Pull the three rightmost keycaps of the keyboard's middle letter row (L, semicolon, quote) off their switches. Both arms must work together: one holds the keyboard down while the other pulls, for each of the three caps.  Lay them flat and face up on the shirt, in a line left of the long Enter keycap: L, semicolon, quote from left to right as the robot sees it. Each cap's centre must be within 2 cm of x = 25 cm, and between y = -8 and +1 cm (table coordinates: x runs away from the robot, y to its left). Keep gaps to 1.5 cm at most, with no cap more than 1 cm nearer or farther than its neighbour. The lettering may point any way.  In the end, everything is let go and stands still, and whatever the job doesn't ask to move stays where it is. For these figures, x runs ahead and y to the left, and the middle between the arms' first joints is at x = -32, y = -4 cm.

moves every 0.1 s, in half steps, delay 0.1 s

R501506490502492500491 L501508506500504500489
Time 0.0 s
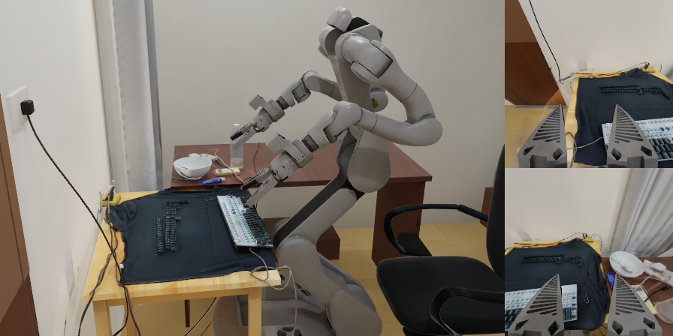C520 R475658763423563490489501599120e620613763 L490659628424564488486502599119e636610645

R504512478502484498490 L501514512500508502489
R507518477502480496500 L502518516502510502494
R507518475504480498500 L504518519502510502500
R505516474504480498491 L504518519502510502488
R507516475502480498491 L504518521502510502488
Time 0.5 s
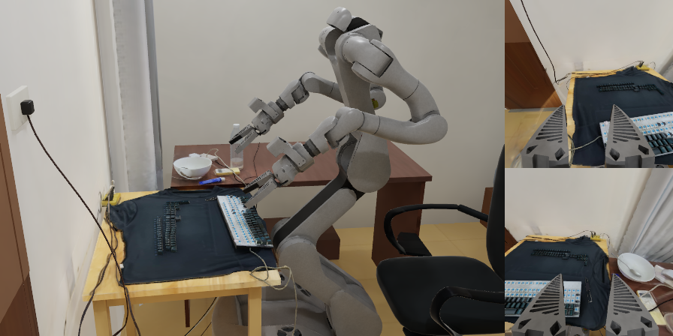C520 R476661757426564480473499596104e619614771 L490663631422562494493501600100e639606643

R505514476504480498500 L502518520502510502495
R503512474504480498500 L502516520502510502500
R503512474504480498490 L504516519502510502488
R503512474502480498490 L504516519502510502488
R503512474502480498500 L504518519502512502495
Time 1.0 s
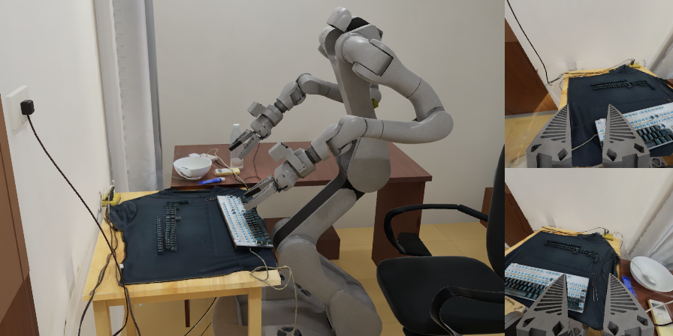C520 R478665751432567469457498590088e616614781 L491667635421561501501500600082e641603640

R501512476504480500500 L502516518502510502500
R501510476504480500490 L502516518502510502488
R503512474502480498490 L502516520502510504488
R503512474502480498500 L504516519502510504495
R501510476504480498500 L504516519502510502500
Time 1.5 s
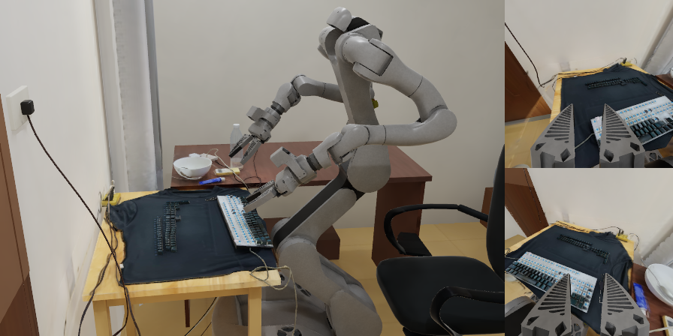C520 R479669745440569460442496581077e611614790 L491671639419559508510500599069e642601637

R501510476504480498491 L504516519500510502488
R503512472502480498491 L502514518502510502488
R505514468502480498500 L504516521502512502494
R505512468502480500500 L502514516502510502500
R503510472502480500490 L500514516502510502488
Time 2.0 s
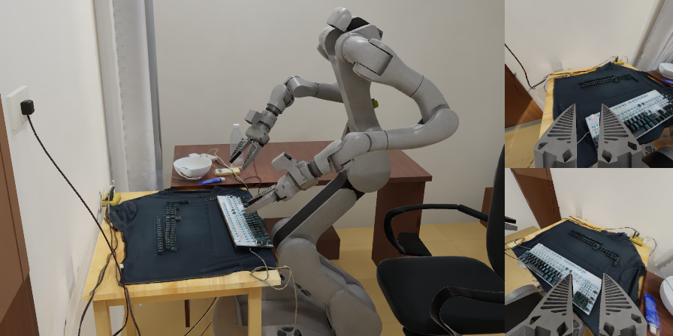C520 R480672739448571453429495570067e604615799 L492676643420558516519499598057e642600634

R503512472502478498490e460498536 L500514518502510502488
R503512472502478498500 L500512518502510504495
R503512472504480498500 L500512518502510504500
R505512472504480498490 L500514518502510504489
R503512474502480498490 L498512520502510504489
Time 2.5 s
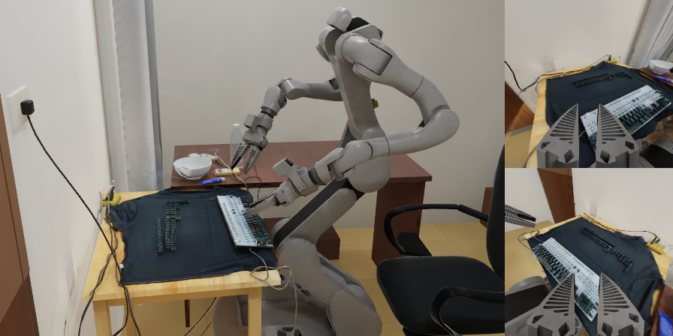C520 R482676732459573446418495556051e595614806 L493680647420556523527499596039e641600631

R501512474502480498500 L498512520500510502494
R501512474502480500500 L500512518500510502500
R501510474504480500491 L500514516500512504488
R503512474504480498491 L500516516500512504488
R498512478504480500500 L500516516500510504495
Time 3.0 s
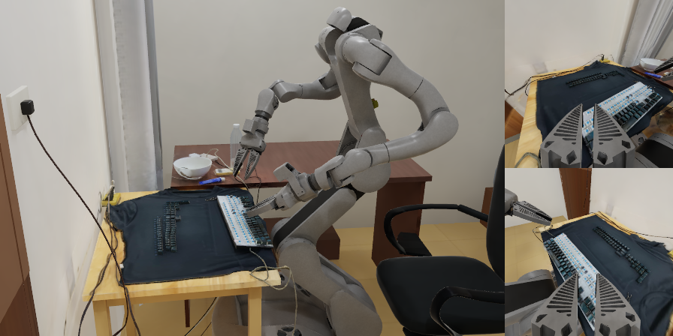C520 R484680725470575442409496541035e585614810 L494684651421554530535498594020e639601628

R496512477504480500500 L500516518500510502500
R495506487502488500500 L499510512500506502500
R493504489502488500490 L497508510500508502489
R502512480502484500490 L500514514500510502489
R496512479504482500500 L500516516500510504500
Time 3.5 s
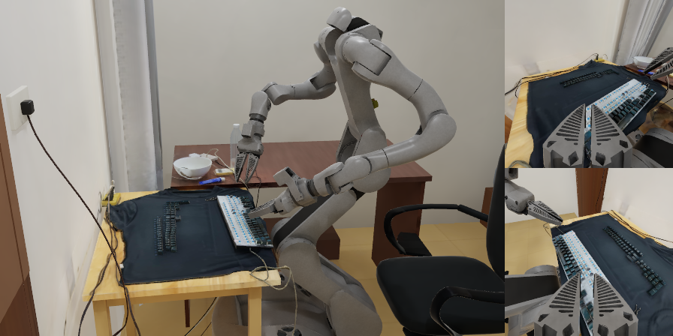C520 R485683720479577439404496528024e575614812 L494687654423553536541498591007e637602626

R496512477504480500500 L500516516502510504500
R491504489502488502500 L499510510500506502500
R491504489502488502495 L499508512500506502493
R500512480504484498495 L500512514500510504493
R496512477504482500500 L500518514500510504500
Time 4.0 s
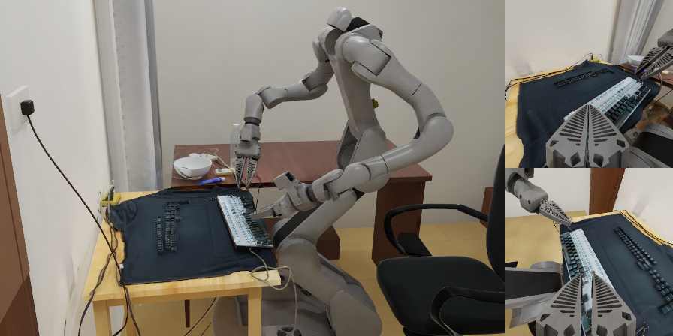C520 R487687715490579439401498514019e567615812 L495691658424551541547498588000e634604624

R490510481502482502500 L498518516500510502500
R493506487502488500500 L499510512500508502500
R493506487502490500500 L499510510500508504500
R498510484502486500500 L501514512500508502500
R496510481502486500500 L501514512500508502500
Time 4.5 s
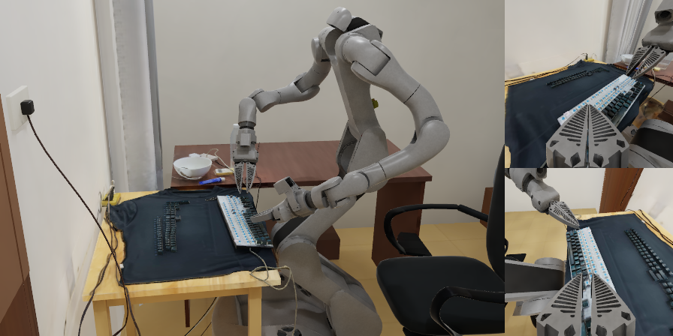C520 R488691711499580440400498500019e558616809 L495695661427549547553498585000e630606622

R494506483502488500500 L499512512500508502500
R496506483502488500500 L499512510500506502500
R496506485500490500500 L499508510500506502500
R495502489500492502500 L499506508
R497504492500492502500 L499506506498504502500
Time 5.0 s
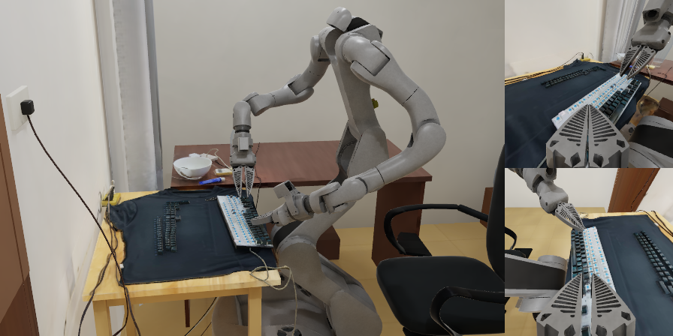C520 R487693708504581441400499492019e552617807 L495698662428549549556498583000e628608621

R501506490500492500500 L501508508498506502500
R499506490502494500500e474494499 L501508508500506502500
R499504490502494500500e474492501 L499506508
R490502495502496500500 L499504506
R494502495500496500500 L499504506500504502500
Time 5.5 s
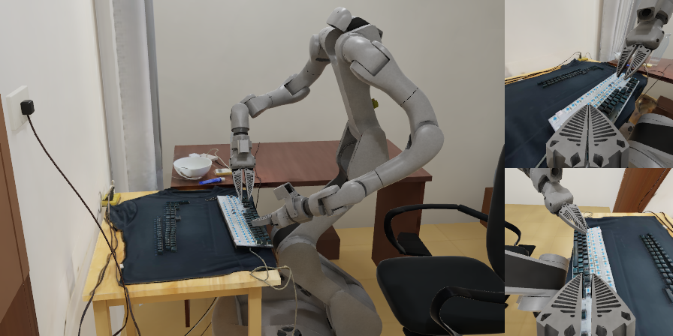C520 R488695706507581442401499487019e549617806 L496700664429548551558499582000e626609620

R501502492500494500500 L499506506
R503506492500494500500 L499506506500504502500
R499504492500494500500 L499506508500506502500
R501504492502494500500e476492501 L499506508
R499504492502494500500e474490501 L499504506
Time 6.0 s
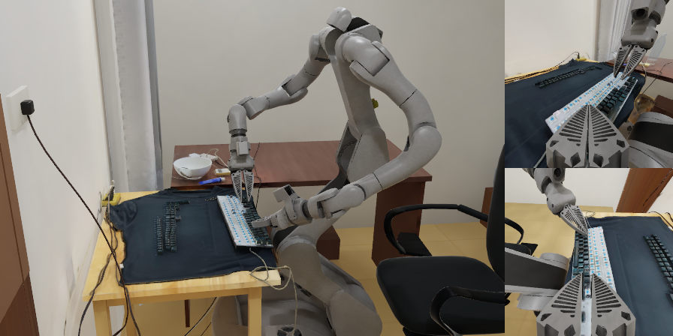C520 R490696703511581443402501481019e546617805 L496701665430547553560499580000e625610620

R488502495500494502500 L501504506498504502500
R493502493 L501506506
R503504492500494498500 L499506506500504502500
R503502494 L500502504
R496498496e487492505
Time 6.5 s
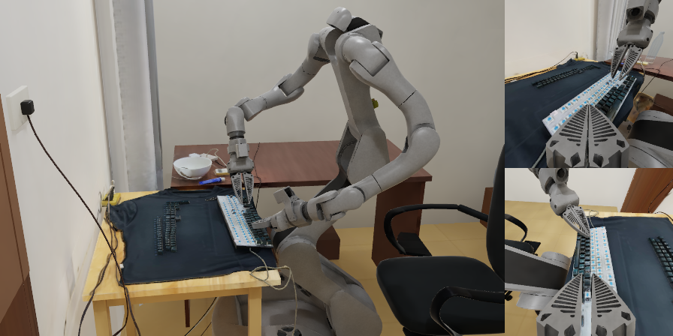C520 R489697702514582444403501478019e542616804 L496703666431547554561500579000e624611620

Re493492507
R494498501
hold
hold
hold
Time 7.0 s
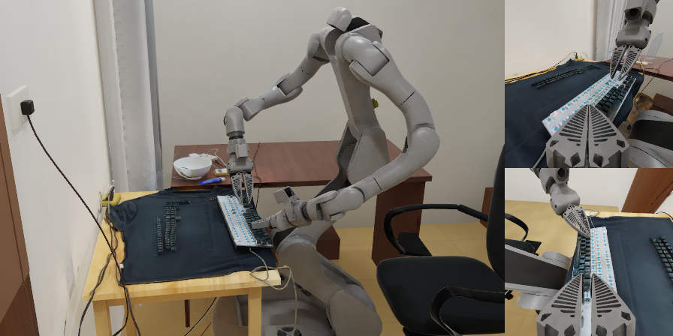C520 R489697702514582444403501477019e541615804 L496702666431547555562500579000e623611620

hold
hold
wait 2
R502518500e504504496
R504548498e511512489
R506558499e513514487
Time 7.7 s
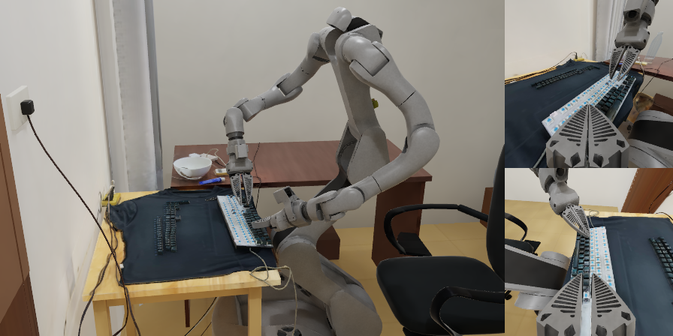C520 R488701702513582444403500477019e541616804 L496702666431547555562500579000e623611619

R510536499e511508493
R506512501
R504506502
R504506502
R504506502
R504504500
R504504500
R504504500
R504504502
R504504502
hold
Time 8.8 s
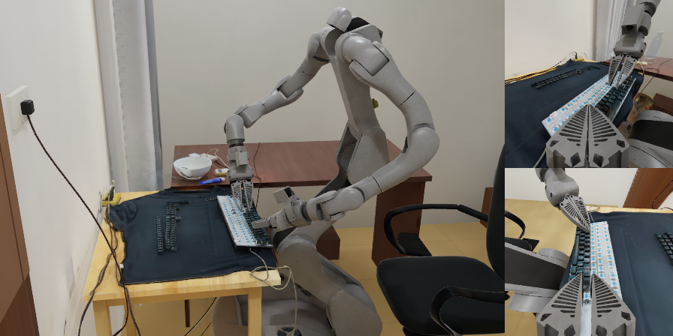C520 R489705702514582444403501477019e542617802 L496702666431547555562500578000e623611620

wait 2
R502502500 L500506502
R502504500 L502510502
R500504500 L502508500
R500504500 L500508500
L498506500
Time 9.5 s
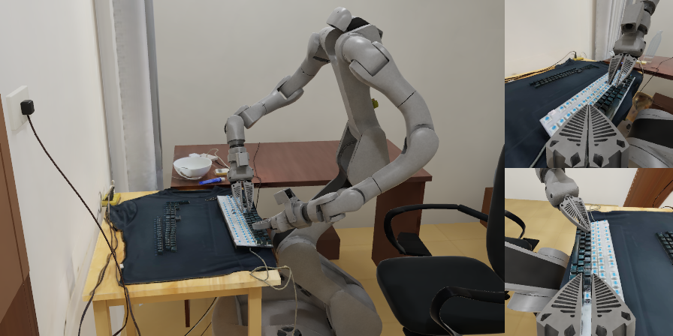C520 R489706702514582444403501477019e542617802 L497704667431547555562500578000e623611620

R500502500 L498506500
R500504500 L498506500
R500504500 L498506498
R500504498 L500506498
R500504498 L502506498
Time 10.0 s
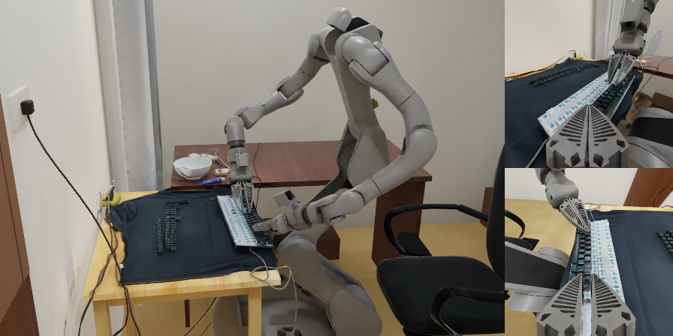C520 R489707702514582444403501477019e543618802 L497706667431547555563500578000e622612620

R500504500 L502504498
L502504498
R500502498 L502506498
R500502498 L504508498
R500502500e495494506 L504508498
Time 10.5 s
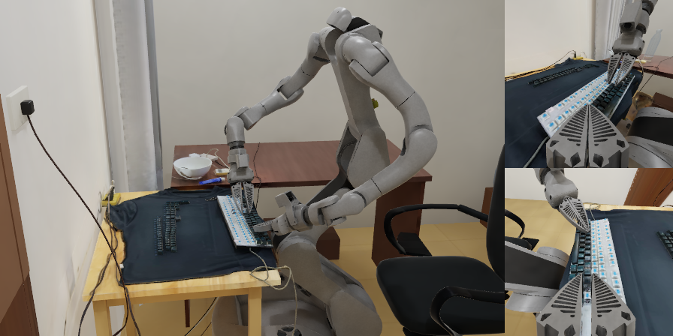C520 R489707702514582444403501477019e542618802 L497706667431546555562500578000e622612620

R500502500e495494508 L506510497
R498500500500500502493 L506510497
R498500500500502500493 L504508498
R496500500500502500490 L504508498
R498500500500500500491 L504508498
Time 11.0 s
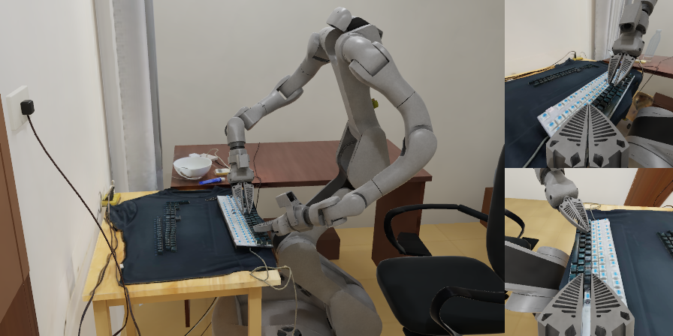C520 R489707702513582444403500477014e542617802 L498706667430546555562501578000e622612620

R498498502500500500492 L504508498
R498498502500500500495 L504508498
R498498502500500500495 L504508498
L504508498
L504508498
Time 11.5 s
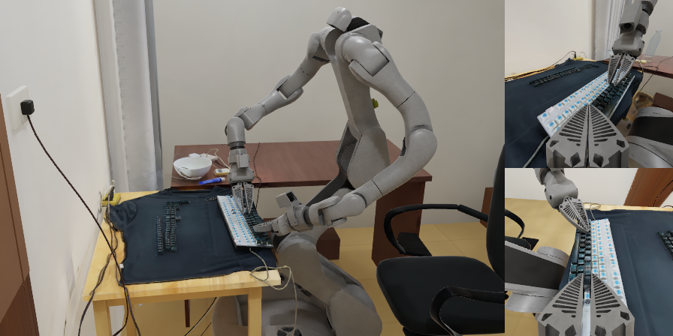C520 R489707702513582444403500477014e542617803 L498706667430546555562501578000e622612620

L504508498
L504508498
L504508498
L504508498
L504508498
L504508498
L504508498
L504508498
L504508498
L504508498
L504508498
R500496502 L504508498
R500494502 L504508498
R500492502 L504508498
R500492502 L504508498
R498490502 L504508498
